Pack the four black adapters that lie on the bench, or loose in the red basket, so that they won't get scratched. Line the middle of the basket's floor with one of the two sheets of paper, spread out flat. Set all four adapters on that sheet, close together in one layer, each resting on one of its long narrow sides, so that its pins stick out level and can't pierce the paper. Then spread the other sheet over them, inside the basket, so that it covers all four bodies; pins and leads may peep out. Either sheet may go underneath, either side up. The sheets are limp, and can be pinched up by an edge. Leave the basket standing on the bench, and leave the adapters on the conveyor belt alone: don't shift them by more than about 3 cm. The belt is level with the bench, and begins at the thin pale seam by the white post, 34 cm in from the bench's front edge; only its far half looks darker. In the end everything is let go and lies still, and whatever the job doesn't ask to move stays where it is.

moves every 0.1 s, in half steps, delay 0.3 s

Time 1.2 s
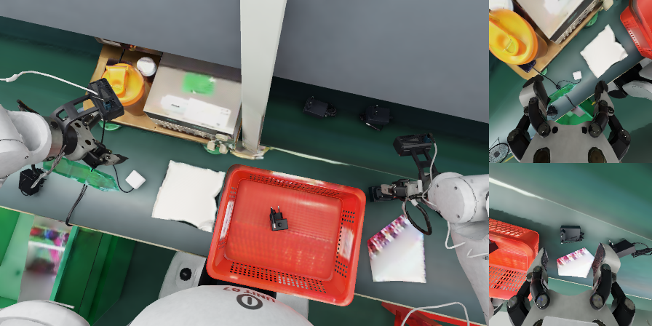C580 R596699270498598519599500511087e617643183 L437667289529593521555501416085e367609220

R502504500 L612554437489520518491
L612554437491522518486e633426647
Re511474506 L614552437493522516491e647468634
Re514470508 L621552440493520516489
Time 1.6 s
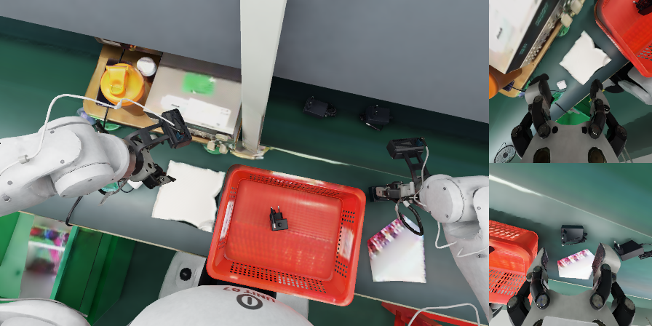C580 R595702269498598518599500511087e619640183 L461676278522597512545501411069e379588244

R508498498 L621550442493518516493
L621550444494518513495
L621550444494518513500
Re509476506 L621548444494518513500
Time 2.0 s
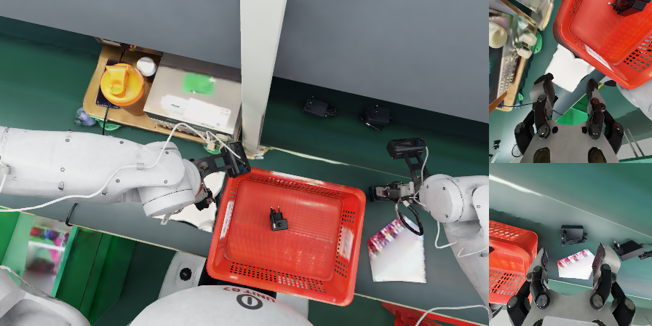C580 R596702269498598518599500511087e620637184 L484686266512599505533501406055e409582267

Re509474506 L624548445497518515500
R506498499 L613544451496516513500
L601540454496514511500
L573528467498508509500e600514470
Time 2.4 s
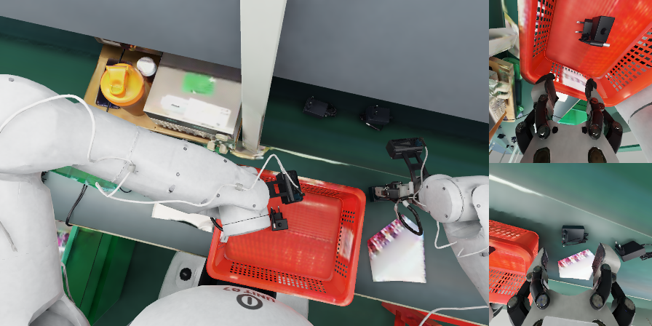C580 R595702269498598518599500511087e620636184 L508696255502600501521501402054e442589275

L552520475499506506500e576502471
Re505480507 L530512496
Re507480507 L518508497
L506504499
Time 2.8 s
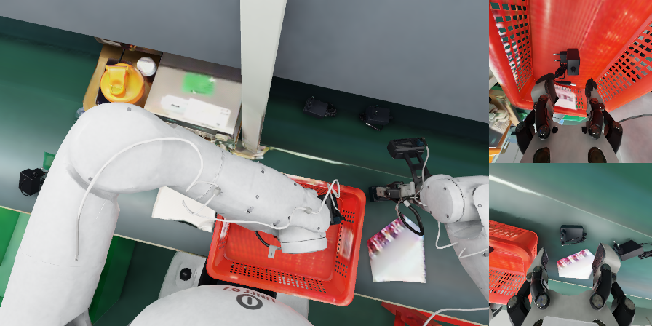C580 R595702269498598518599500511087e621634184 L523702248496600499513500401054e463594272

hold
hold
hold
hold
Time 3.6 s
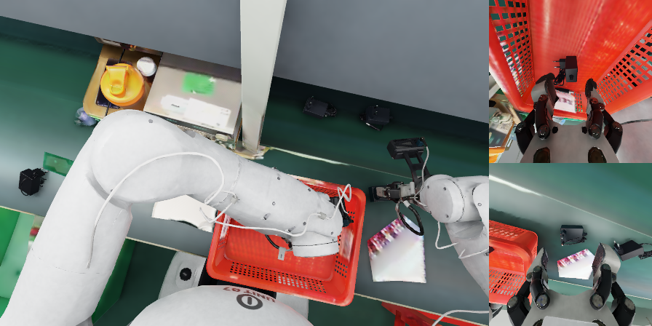C580 R595702269498598518599500511087e622632184 L525702247495600500513500401054e467595270

R500512502 L498512498
R502524502498502498500 L495524497
R502550502 L495546497
R501568504498502500500 L498560498500498502500
R498574500 L498554498e524520489
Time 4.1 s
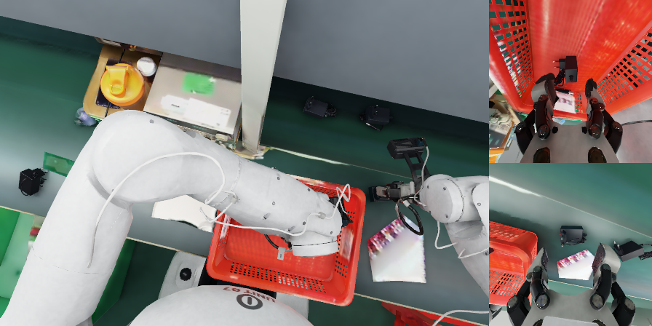C580 R596704270498598518599500510087e621633185 L525705247495600499513500401054e468596269

R498572500 L500540500e522508488
R498556500 L499524504
R498542500 L501516504
R498526500 L502508500500500498460
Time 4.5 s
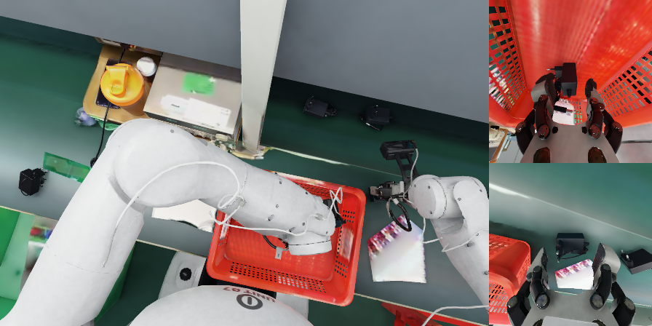C580 R596717271499598518600500509087e619637187 L524715246494600499514500401054e471601268

R498518498 L502502500500500498460
R500510498500500500460 L500500502500500500468e507488495
R500506500500500500460 L500500500500502500480e509488494
R500504500500500500468e503492506 L500500500500502500480
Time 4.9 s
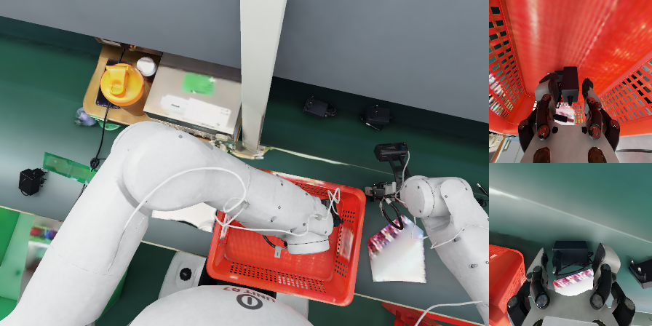C580 R596723271499599517600500509087e618639188 L524717247494600499514500401030e472601268

R500502500500500500478e503492506 L500500500500500500480
R502502498498500498478
R501502496498500498478
hold
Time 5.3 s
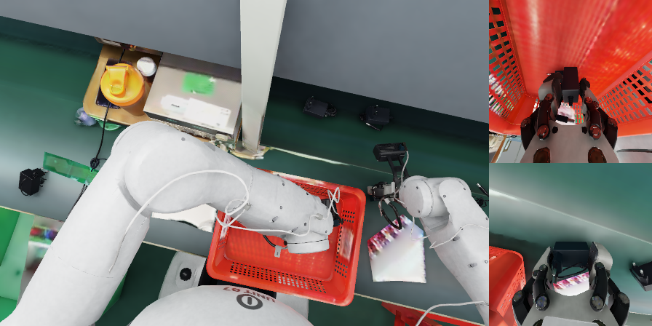C580 R595723272498598518600500509065e618639188 L524717247494600499514500401030e473600267

hold
hold
hold
R500488498502500502490 L498486500
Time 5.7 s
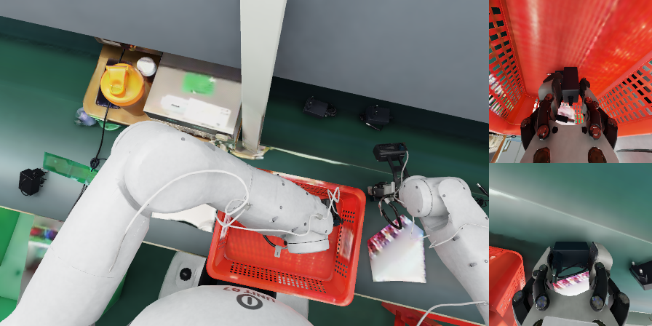C580 R596723271499599517600500509065e619638188 L524717247494600499514500401030e473600267

R502474498 L498470502500500498490
R509452502521498502490 L487440515502502491490
R512438508539498503490 L474420525505500485490
R520454498554498504490 L450408545507500472490
R519474494560496507490 L432406558507502462490
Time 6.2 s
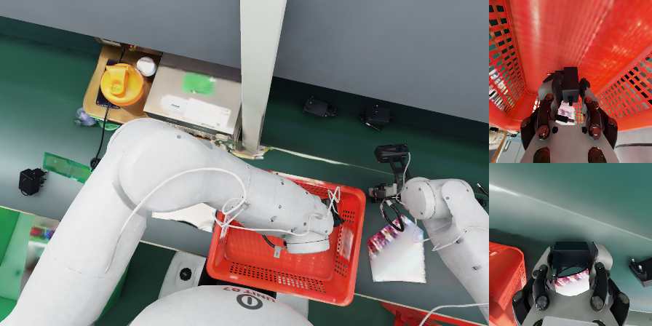C580 R596719272497597523600501510065e620634184 L523711247496600499513499401030e467595269

R523488481560496507490 L413406564508500460490
R523492481558496507490 L408410559508498458490
R521496482558496507490 L397428559510496455490
R524496485561498508490 L390444560509494451490
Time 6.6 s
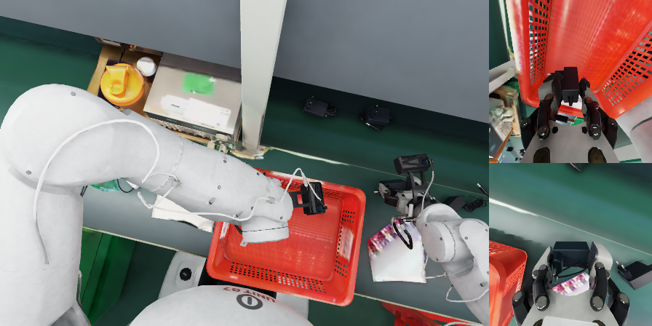C580 R600710274493577563599500512065e624623170 L511693258520598504513502401030e440581271

R524500485559498509490 L377478549509488451490
R522504486559498509490 L370504546509482451490
R517526491544498508490 L366530524506476456490
R511548492529500504490 L367538520506470458490
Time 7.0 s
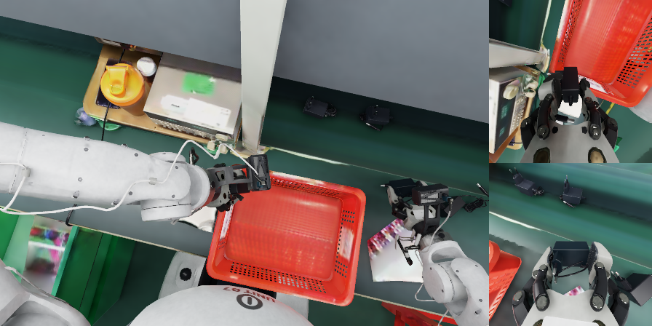C580 R604706273487540591599500514065e623621166 L491682271552584513516506401030e399579259

R506542499515500503490 L369542507508466460490e437522396
R502534500 L366540504514462458490e483484454
R503520504 L340550484515456464490e494484479
R500514502 L325558469515454471490
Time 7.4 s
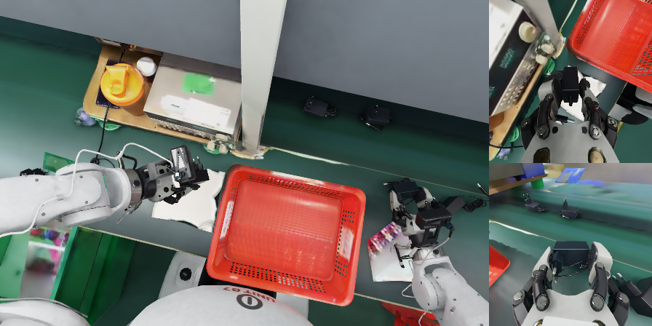C580 R606713271485517597599500515065e621633168 L468687275570566526532504405030e372590237

R498506502502500500530 L336558455512454477490
R500500502502500500530 L355554449509454482490
R498498502502500500524 L370546448511454482490
R500498502500500500507 L373546443511454486490
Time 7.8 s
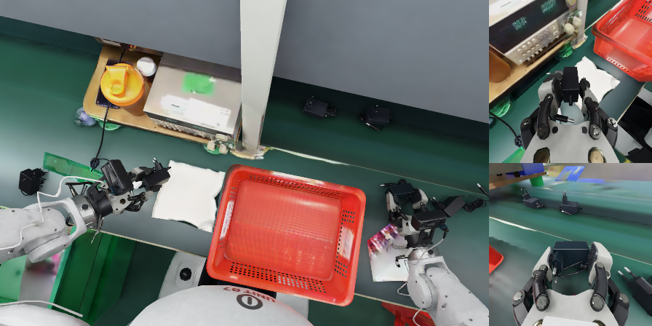C580 R607716271485516597599500515069e619637169 L438695272571544555560504420030e369593230

L388548447510460488490
L405548453508466490490
L439550471507478495490
L468554482504488497490
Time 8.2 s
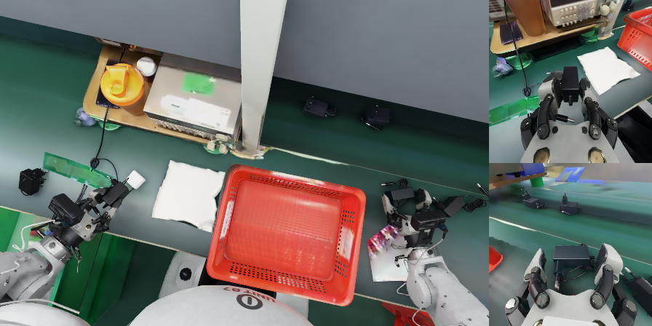C580 R607716271485516598599500515094e619637169 L414703263554530578582501443030e366606222

L487540494502494500490
L496528501
L500520502
L500516502
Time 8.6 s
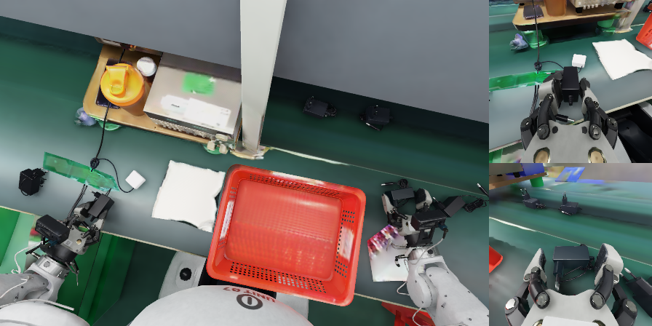C580 R607716271485516598599500515094e619637169 L405713258546527585588500453030e365617214

L501508504502500500531
L501502504502500500531e500506488
L502498502502500498525
L500500498500500500507
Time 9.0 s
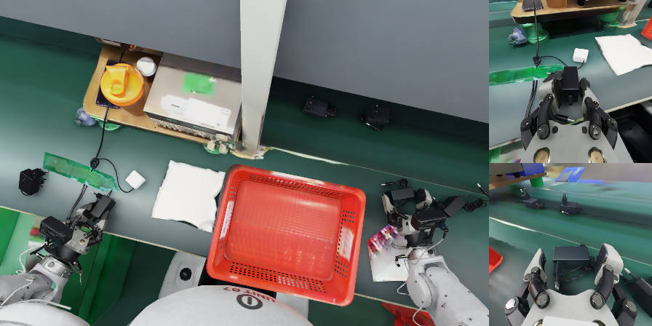C580 R607716271485516598599500515094e619637169 L404716258545526585588500453035e366620212

hold
hold
hold
hold
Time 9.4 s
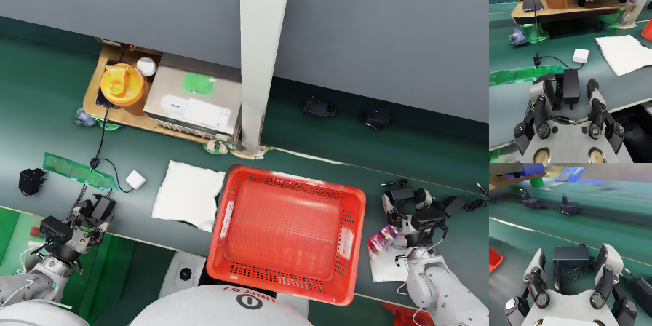C580 R607716271485516598599500515094e620636169 L405716259546526585588500453060e366620211

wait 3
R500486500 L500486500
R500470500 L500472500
R501442496497490496500 L491446504494492501500
R503422493493482495500 L483428507489486504500
R509442484483464487494 L467448510475472509509
R505474475476450480494 L452478514463458511509
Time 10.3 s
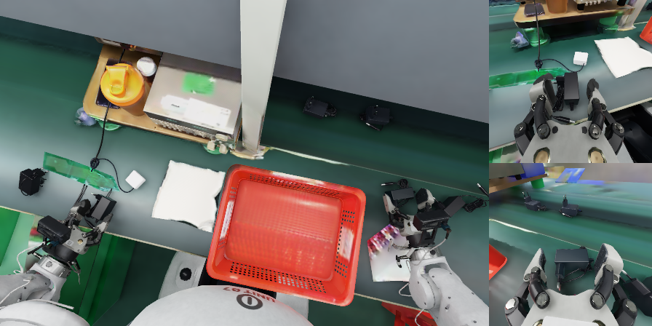C580 R606711270482518597598501518094e621631167 L403710259543527586589501455060e366614215

R517496470475446474491 L448494514457454508513
R519500474478446472494 L451496518456456506508
R521502473482446469492 L449496522458454502511
R520500476486444468494 L450494524459454498507
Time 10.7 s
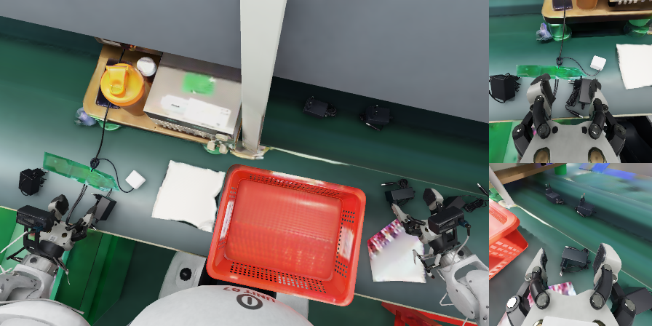C580 R605705264455536582587496550087e624620166 L393704263516550585598501481071e368597228

R520500478490444469491 L450492528460454494511
R517500480492444471494 L449490532462456493508
R516502478496444470491 L450490534465456488511
R514500479501444471494 L448490535465454487507
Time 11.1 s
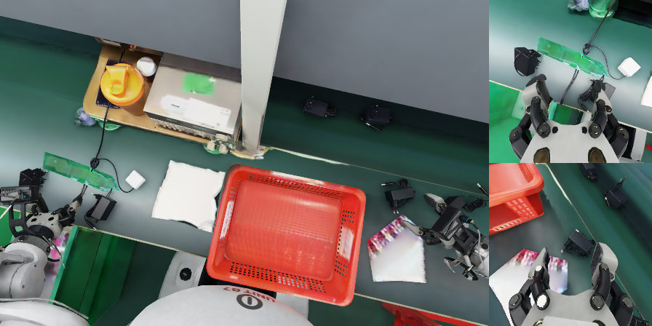C580 R608706256436557551556489582078e624620168 L380705265489575565599500517084e376581238

R514502477501442473491 L442490538466454484509
R511502475501440473494 L441488542470456481506
R511504473504438477490 L437490541471454477505
R511504473506438478493 L435492541473454475500
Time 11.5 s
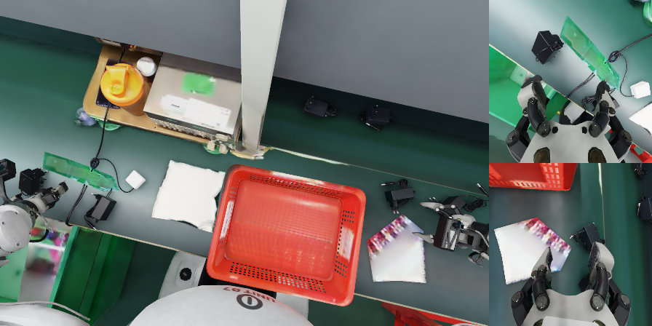C580 R611708249435573521514484598068e624623172 L369705268480592534587501550096e383569241

R511506471505438483490 L436494539477456474500
R510504469505436485493 L439496532479458476500e475548507
R510508469503434485491 L450498526486466480500e479544508
R510508469502434487494 L461498520491476487500
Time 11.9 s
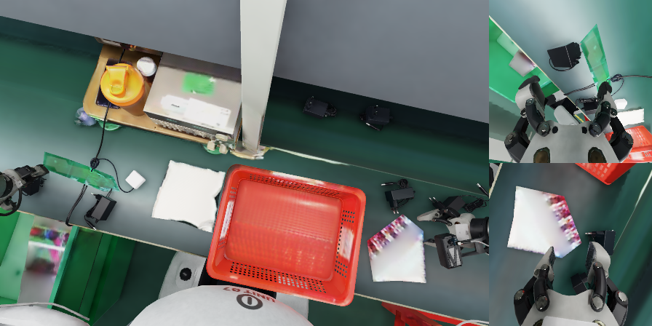C580 R614710242444583495467483593057e624625177 L358704274492599507566500575100e383570241

R508510470502432489494 L478500511494486491500
R512512469500432490500 L485500509497492494500
R514512469498434488500 L493500505
R515512471497434486500 L494500503
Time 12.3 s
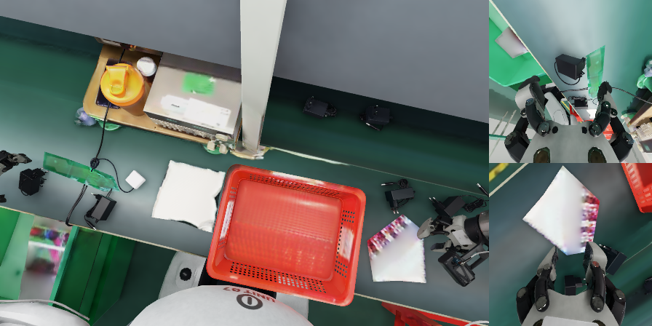C580 R617712235460588473426487566047e624624181 L351704277503600497551501586100e379577242

R513518471498436488500
R511522471498440488500
R513522481498458490500
R510522490499472494500
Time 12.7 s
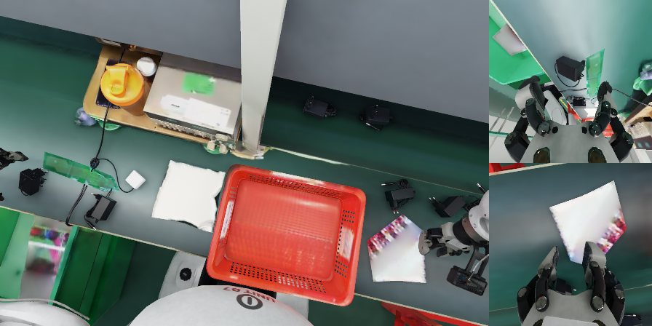C580 R620715228484590459404495526046e624620186 L350704278504600497550501587100e379579242

R505518495499486496500
R503514495500492498500
R502508500
Re498490513
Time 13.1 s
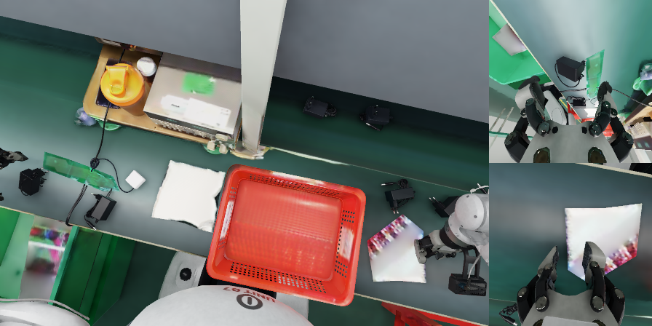C580 R621720225498590456400500505046e624614190 L350704278504600497550501587100e378579242

Re498490511
R502498502
hold
hold
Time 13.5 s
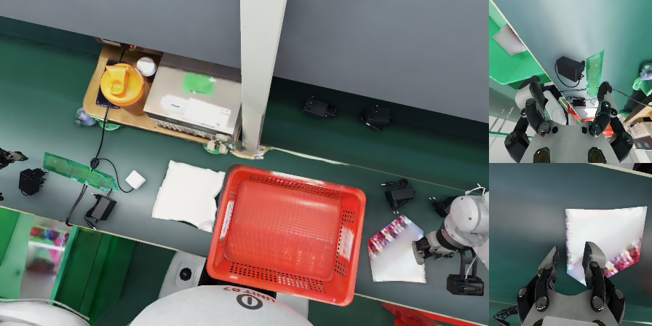C580 R621721225498590456400500504046e624613192 L350704278504600497550501587100e378579242

hold
hold
R500506500 L504516497
R500514498 L507534496
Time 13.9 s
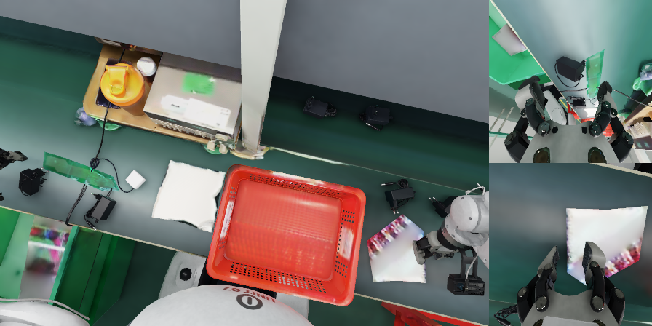C580 R621721225499590456400500503046e624613192 L350704278504600497550501587100e378580241

R498516498 L507562495
R497514496e496486521 L503582495
R500508498500498500460e494480524 L503574495
R506500499500498498460 L501558496
R504500499500500498467 L500536500
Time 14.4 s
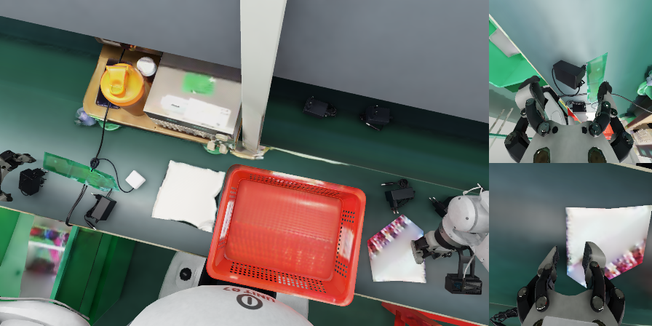C580 R620724225498590456400499504046e624613194 L352715277504600497550500586100e376586241

R498500500500500500487 L498524498e489524488
R500500500500500500493e497484515 L498510500502500500460e492512489
R500500500500500500493e496484513 L500502500502500500460
R502498500500500500493 L500500500500500500469
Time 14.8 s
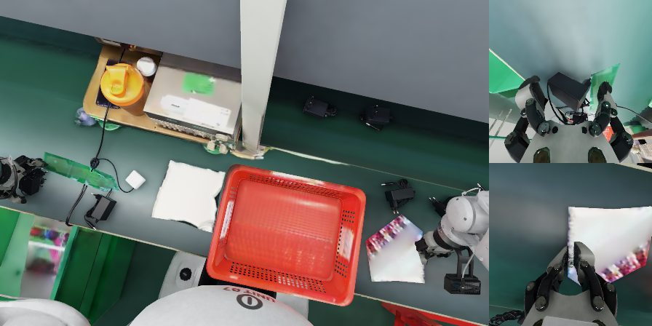C580 R621724225499590456400500502009e623611197 L352723277504600497550501586100e373595239

L500500500500500500479
L500500500500500500479
L500500500500500500479
hold
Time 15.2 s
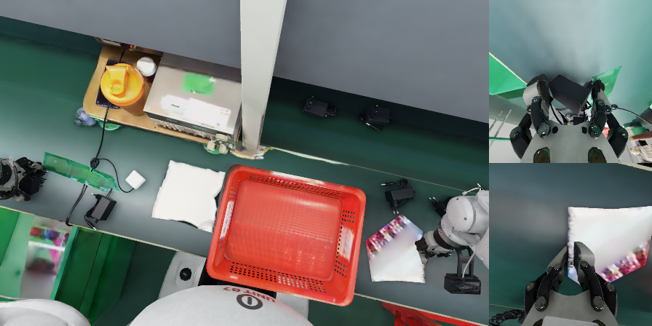C580 R621724225499590456400500503009e623609198 L352724277505600497550500587079e372596239

hold
hold
hold
R492486502 L500484500500502502490
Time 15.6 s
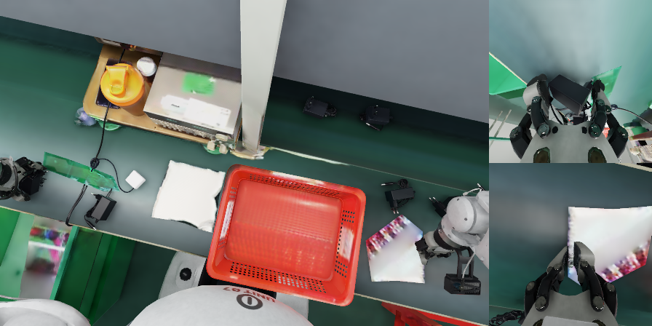C580 R621724225499590456400500503008e623609198 L352724277505600497550500587079e372596238

R486472501 L500468500503502504490
R470446502 L499452506514512520490
R453426501e502450481 L498446509523522536490
R434412507e499440486 L505458503531528543490
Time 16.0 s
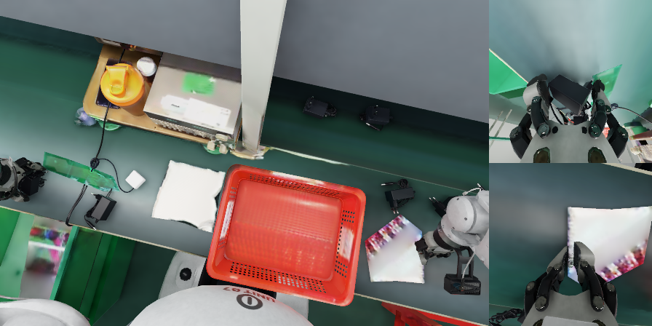C580 R619721225499590456400500503008e623607197 L352721276504600498550500587079e373591239

R430406508 L506478497534532546490
R420410508 L509490492537532544490
R412418507 L511492494541532541490
R410418507e484440513 L509494492542530539490
